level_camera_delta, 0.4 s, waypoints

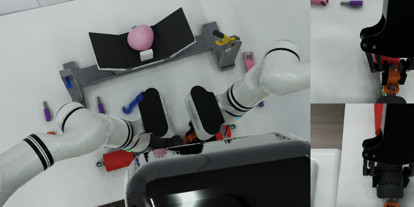R 88 875 263, -37 92 -11, -30 0 95, 17. L 31 896 249, 48 87 13, 27 0 -96, 42. Camera 922, 0 93 37, 100 0 0

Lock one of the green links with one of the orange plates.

R502500494500500500483 L500500500500500500458
